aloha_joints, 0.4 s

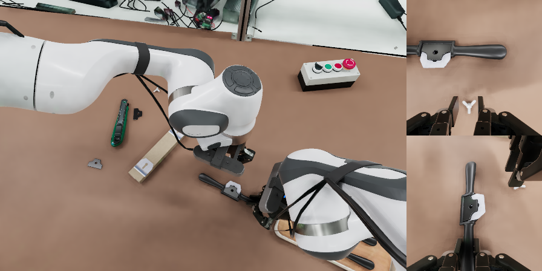R joints 64 27 -13 -130 120 161 -135, 363 -96 16, 16 55 -82, 96 -28 0, 19. L joints -11 64 -56 -83 56 116 119, 467 -9 39, -1 -1 -100, 27 96 -1, 30. Camera 158 5 771, 45 8 -89, 17 -98 0
[-0.183, 1.120, -0.985, -1.447, 0.979, 2.031, 2.084, 0.34, 1.109, 0.465, -0.229, -2.266, 2.087, 2.812, -2.363, 0.22]

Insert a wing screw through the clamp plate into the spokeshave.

[-0.200, 1.143, -0.963, -1.432, 0.988, 2.050, 2.085, 0.35, 1.109, 0.465, -0.229, -2.266, 2.087, 2.812, -2.363, 0.00]
